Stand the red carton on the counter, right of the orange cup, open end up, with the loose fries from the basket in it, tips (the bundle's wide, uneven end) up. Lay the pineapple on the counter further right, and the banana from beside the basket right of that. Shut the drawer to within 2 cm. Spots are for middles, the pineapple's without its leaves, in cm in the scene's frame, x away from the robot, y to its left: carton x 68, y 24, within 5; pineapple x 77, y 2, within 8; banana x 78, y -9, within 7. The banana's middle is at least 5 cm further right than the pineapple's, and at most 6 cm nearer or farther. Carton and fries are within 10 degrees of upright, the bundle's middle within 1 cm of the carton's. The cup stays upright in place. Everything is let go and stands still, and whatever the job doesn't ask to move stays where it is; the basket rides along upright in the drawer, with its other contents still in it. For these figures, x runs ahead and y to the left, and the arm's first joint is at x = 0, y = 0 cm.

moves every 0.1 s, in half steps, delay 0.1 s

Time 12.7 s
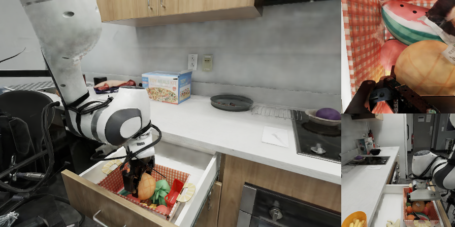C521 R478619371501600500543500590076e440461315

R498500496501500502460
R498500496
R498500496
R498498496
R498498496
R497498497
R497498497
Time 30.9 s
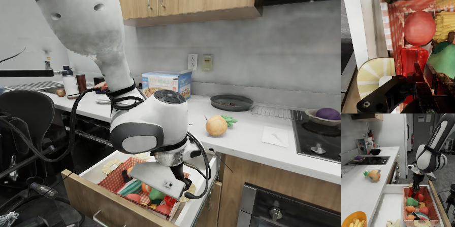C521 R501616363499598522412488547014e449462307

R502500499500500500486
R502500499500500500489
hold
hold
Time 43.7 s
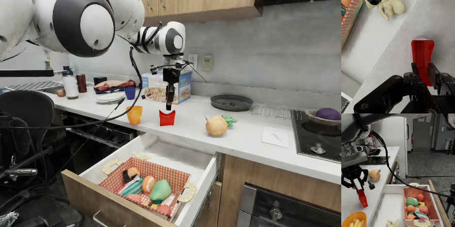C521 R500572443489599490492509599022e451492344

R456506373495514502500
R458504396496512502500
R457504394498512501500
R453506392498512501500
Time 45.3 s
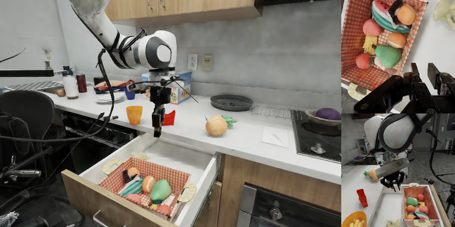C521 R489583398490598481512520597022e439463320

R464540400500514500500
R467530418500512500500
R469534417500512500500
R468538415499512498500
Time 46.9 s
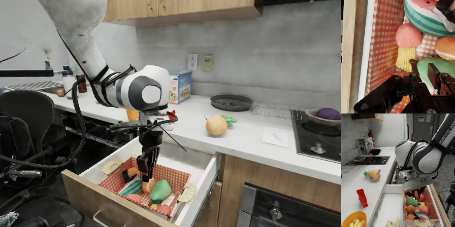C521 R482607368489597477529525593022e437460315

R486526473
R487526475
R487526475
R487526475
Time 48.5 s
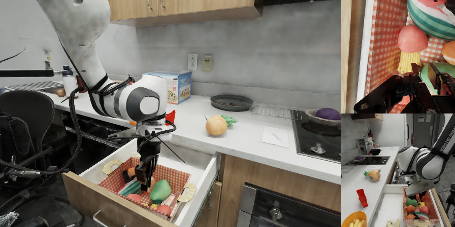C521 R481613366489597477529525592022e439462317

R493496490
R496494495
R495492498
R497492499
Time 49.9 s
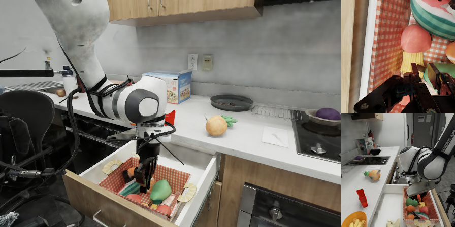C521 R481613364489597478529525592022e439462316

R495512494500502500518
R493530490500502500518
R492548486500500500515
R491560484500500500505
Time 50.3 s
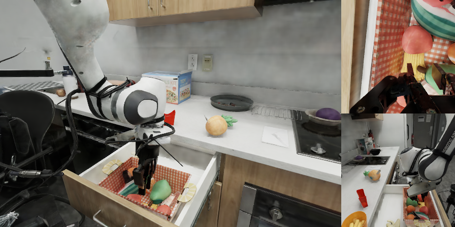C521 R480615364489597478530524592037e439462317

R493564485
R494562487
R499550492
R500540496
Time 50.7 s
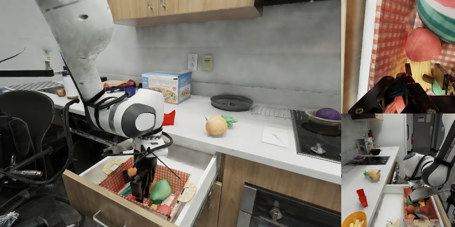C521 R479622361489597478530524593039e442464319

R502532499
R502528499
R503528501
R503530501
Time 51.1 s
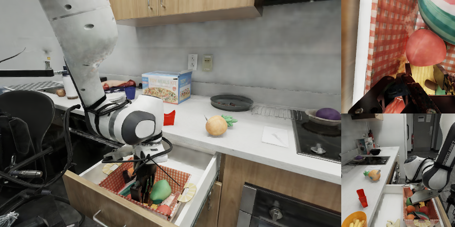C521 R478626360489597479530524593039e444466321

R507524510
R510520517
R514516527
R517516534
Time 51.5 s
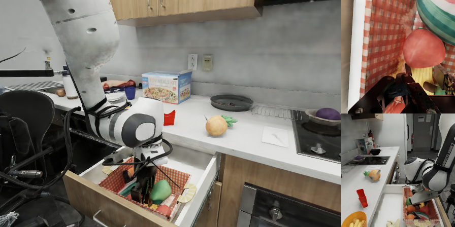C521 R479627361490597479530523593039e445467322

R515516528
R510516522
R507496515
R503476512
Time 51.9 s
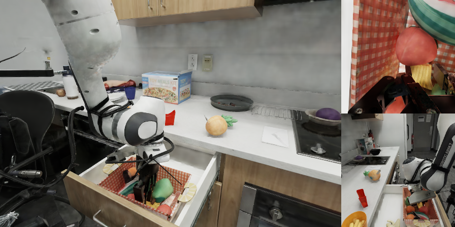C521 R480627363490597480530522593039e445468323

R503466507505496498500
R503456501514492496500
R498458496517490494500
R495460489519488494500
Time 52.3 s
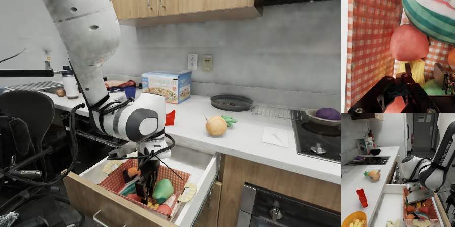C521 R482625366492598482529520594039e444467322

R493470485516490497500
R493478485511492500500
R494484487507494501500
R494486492505494502500
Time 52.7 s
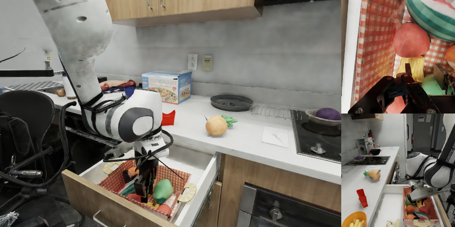C521 R482622365495599487527514595039e442464319

R493488494505496502500
R493490494503496503500
R493490494
R493490494
R493490494
R493490494
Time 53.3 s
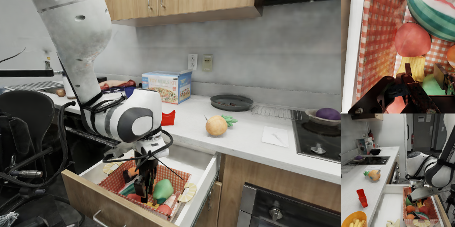C521 R482622365495599488526513596039e442464318

R496490495
R497490497
R497494499
R497496499
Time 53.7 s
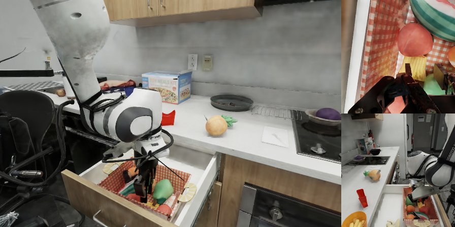C521 R481621364495599488525513596039e441463317

hold
hold
hold
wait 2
R498504501498506501509
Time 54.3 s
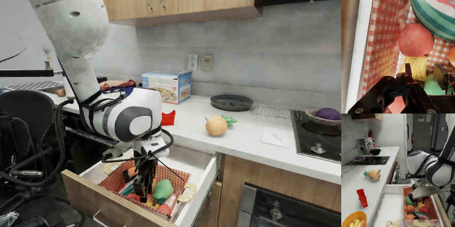C521 R481620364495599489525512596039e441463317

R497508499494512501509
R497516497489520500506
R498522495484528503500
R498530495484526503500
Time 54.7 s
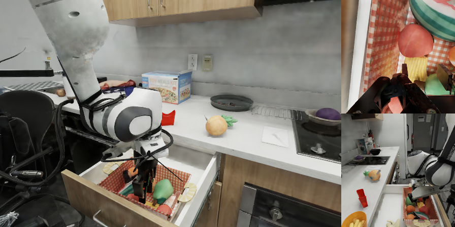C521 R481621363494599488529513595048e441463317

R501536497486522502500
R503540501489516500500
R504540500489512500500
R505538502491508500500
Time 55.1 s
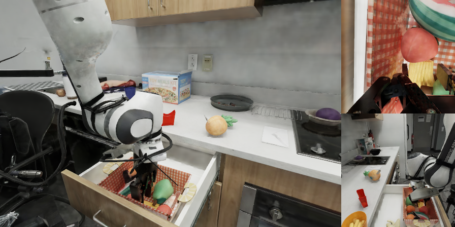C521 R479623362491598485536517592048e442464319

R509536505493508499500
R509536505495506498500
R508536503495506498500
R508532503495506498500
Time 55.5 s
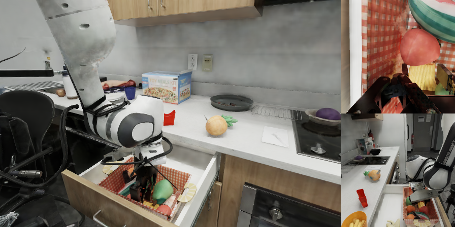C521 R479626362490598484537519591048e444466321

R508528503495506498500
R509524505497506497500
R507522506497506497500
R507520506496506495500
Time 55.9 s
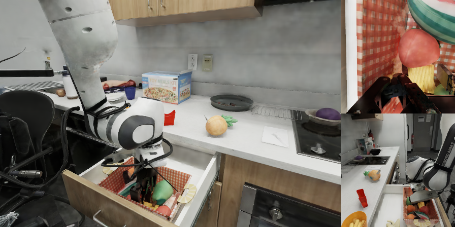C521 R479627361490598484537519591048e444467322

R506520504496506495500
R506520504497506497500
R506518504497504497500
R508518503497504497500
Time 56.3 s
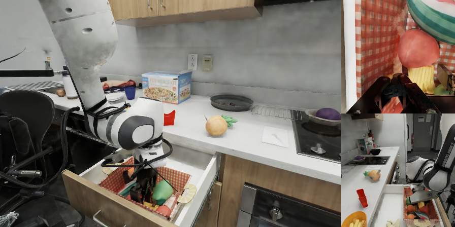C521 R479628362490598484537519591048e444467322

R508518503497504497500
R508518503497504497500
R508518503497504497500
R508518503497504497500
R506516504495504498500
R504514505
R504510505
R506508504
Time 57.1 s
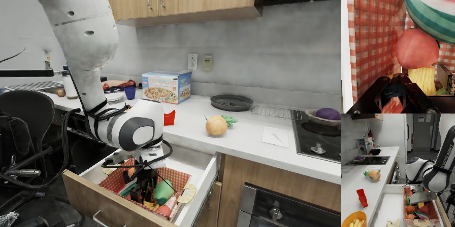C521 R479629362491598483539519590048e444468323

R505508502
R505508502
R506506504503500497500
R507506506506500495500
R506506508510500493500
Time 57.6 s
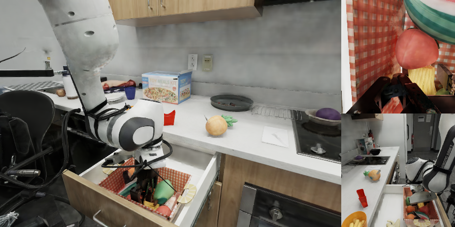C521 R480629362491598483539519590048e444468323

R504506505510500493500
R501506502507500497500
R499504498
R499504498
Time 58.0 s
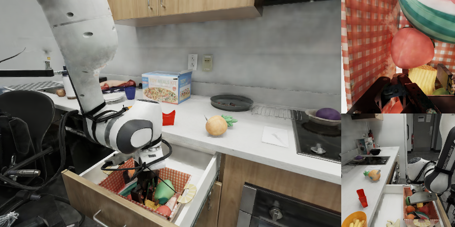C521 R481629363494599487539514591048e444468323

R499504498
R498504496
R498504496
R498504496
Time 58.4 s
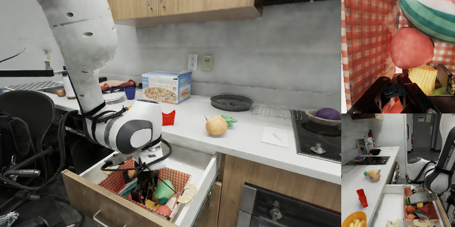C521 R481629363494599488539514591048e444468323

R498504496
R498504496502500499460
R498504496502500499460
R496504495500500500460
R495504494500500500460
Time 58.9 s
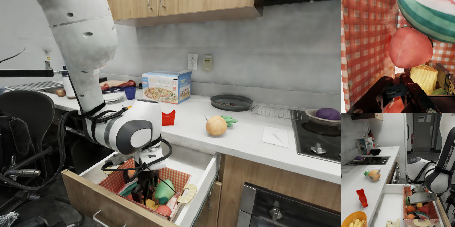C521 R481629364494599488539513591043e444468323

R495504494500500500460
R495504494500500500460
R495504494
R495504494
R495504494
R495504494
R495504494
R495504494
R493496490494500507490
R490488487489500514490
R488478483481500522490
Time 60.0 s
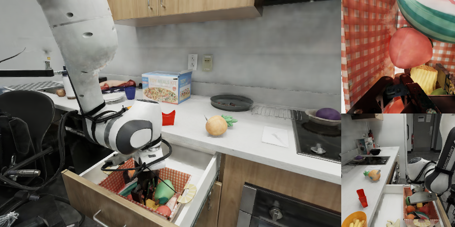C521 R481629363494599488539514591043e444468323

R486468484476500529490
R487458491481500531490
R490450498485500529490
R487442501492500526490
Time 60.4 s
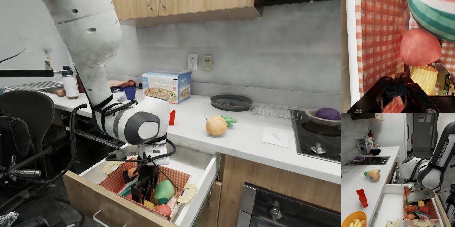C521 R479626360483596477539528588043e445467323

R484436503499498522490
R480424505506498513490
R478410505513498505490
R481400506517502490490
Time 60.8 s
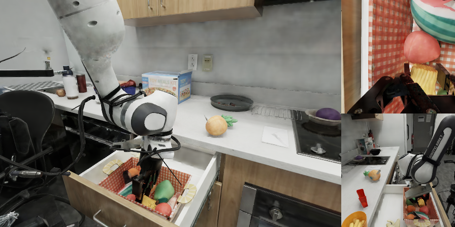C521 R478621362476594476539532587043e444466320

R479392503520504480490
R479404498518504477490
R479418496516506477490
R479444492510504484490
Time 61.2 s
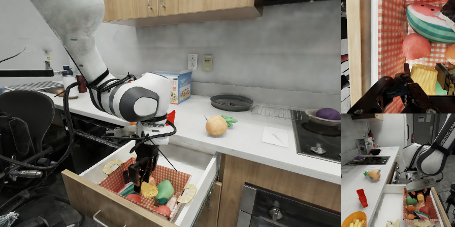C521 R478609364483597485542521588043e436459313

R484464490507502490490
R491478489502500495490
R494486492
R497488493
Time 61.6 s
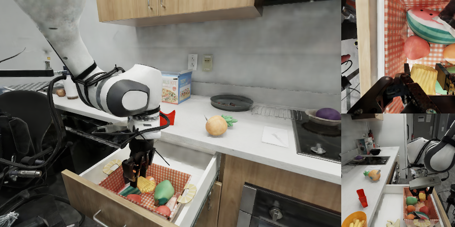C521 R476605364487598488544516588043e431456307

R498486495
R498486495
R498486495
R498486495
R498486495
R498488495
R498490496
R498492496
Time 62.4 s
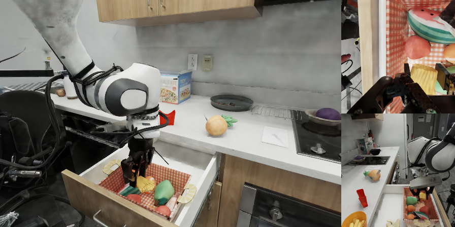C521 R475604363487599488544516588043e430455307

R501496497
hold
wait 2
R506476508499506498490
R513454518499514498490
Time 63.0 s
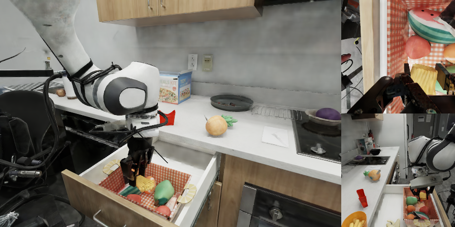C521 R475603363488599489545516588043e429455305

R529426546499526498490
R542404569498536501490
R550416583496536502490
R551438589497534503490
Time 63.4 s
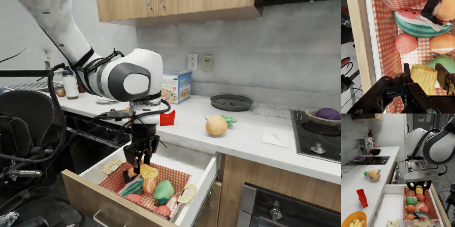C521 R480594369490599491556513582043e428454304

R547462589496530506490
R532486571497522508490
R532496576496522511490
R534498581496524511490
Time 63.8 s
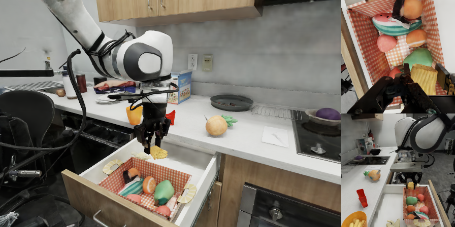C521 R488585379491599493567511573043e430455306

R541494591495528509490
R533498577497520508490
R536500580497522508490
R538502584497524508490
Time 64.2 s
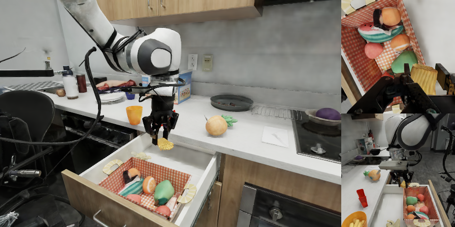C521 R493583389490599494575511565043e434458312

R544500592497526508490
R535504577498520510490
R538508579498522510490
R540510585497524508490
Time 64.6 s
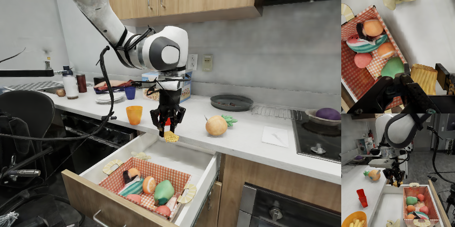C521 R499581399490599495582511556043e439462318

R545510594497526508490
R534512579497520508490
R535516583497520508490
R539518588497522508490
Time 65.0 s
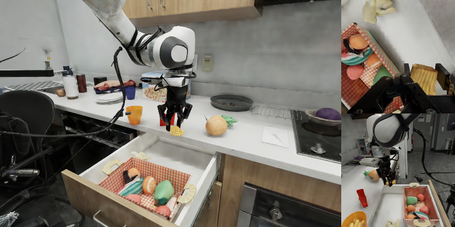C521 R505581409489599497588511546043e443468324

R544518597497526508490
R534518581497520508490
R534522581497520508490
R532524580496518506490
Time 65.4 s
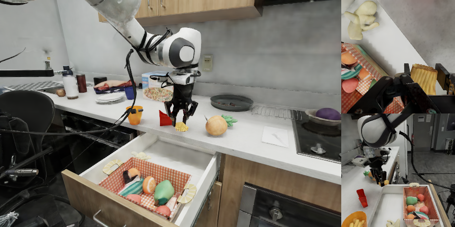C521 R511581418489599498593511535043e448475331

R532524580496518506490
R520522563496512506490
R516530554499510507490
R510534546499508507490
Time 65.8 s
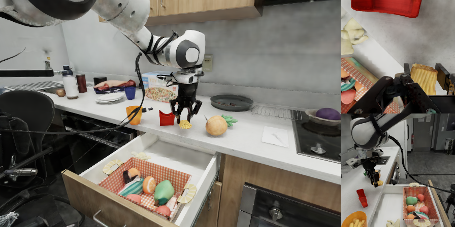C521 R516582426489599498596511527043e451482337

R506530537499504507490
R501532530498502505490
R499532527498502505490
R495532524498502505490
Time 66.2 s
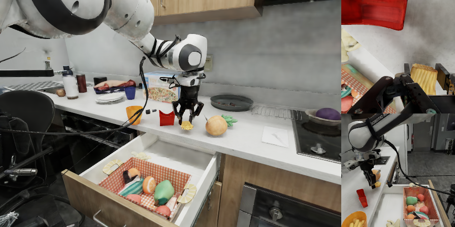C521 R518585430489599499596511524043e453487340

R494528520499500507490
R493528519499500507490
R493528519499500507490
R493530519498500505490
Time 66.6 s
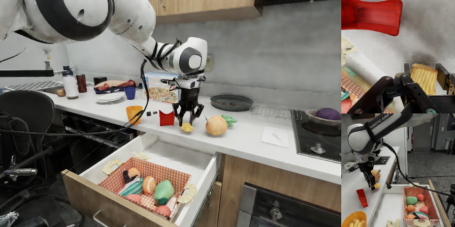C521 R518588431488599499597512523043e454489341

R492528517
R492524517
R491520515
R493516514
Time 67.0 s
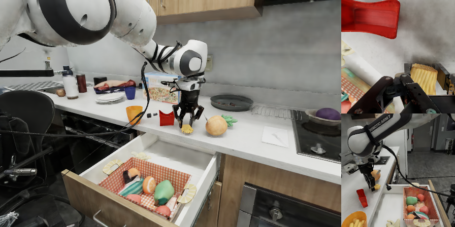C521 R518590431488599498597512523043e454491342

R493514514
R493514514
R491514515
R491514515
R491514515
R492514512
R493510510
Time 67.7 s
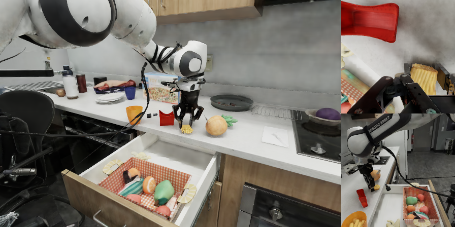C521 R518590432488599498597512523043e454491342

R494508507
R496506506
R497504503
R497504503
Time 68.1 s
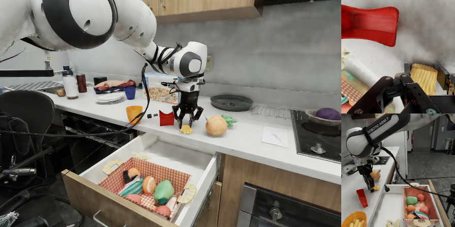C521 R518591433487599498597513523042e454493343

R496504502
R495504502
R495504502
R495504502
R495504502
R497504503
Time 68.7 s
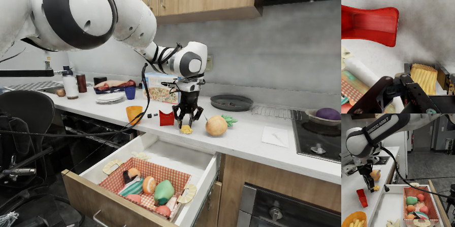C521 R518591433487599498597513522042e454493343

R499504503
hold
hold
hold
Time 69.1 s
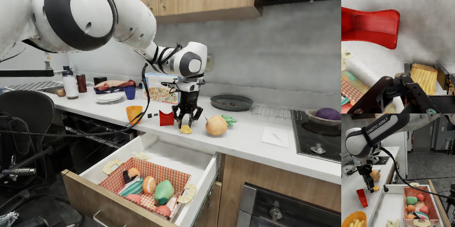C521 R517591433486599498596514522042e454493343

hold
R500502500501498502528
R500502500501498502528
R500502500501496502528
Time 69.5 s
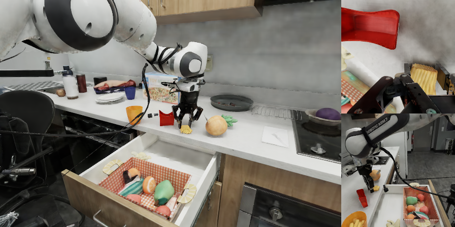C521 R517591433486599498596514522046e454494344

R502502499500496500520
R502500499502498499511
hold
R502496499
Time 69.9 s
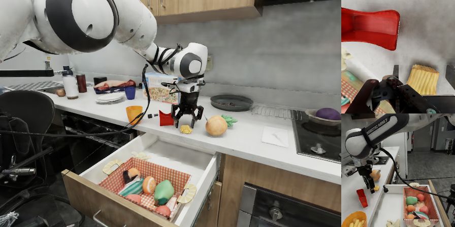C521 R517592433486599498596514523071e454494344

hold
hold
hold
hold
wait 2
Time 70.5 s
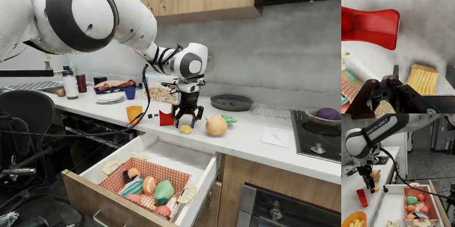C521 R517592433486599498596514523071e454494344

R499482498
R498466496
R498464490509502500500
R496468482518504501500
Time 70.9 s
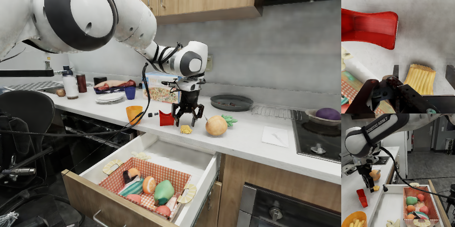C521 R518590434487599499596513523071e454493343

R497480469529508502500
R494490457538512502500
R490494448543512503500
R481494443545512502500
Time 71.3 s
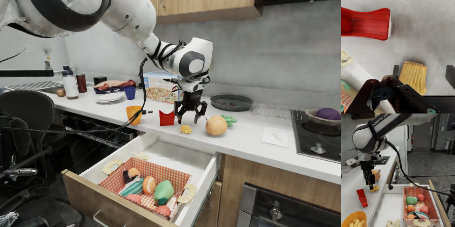C521 R521587433488598516597509521071e453485337

R475492443545512502500
R471490445545512502500
R470490448544512500500
R473490449544512500500
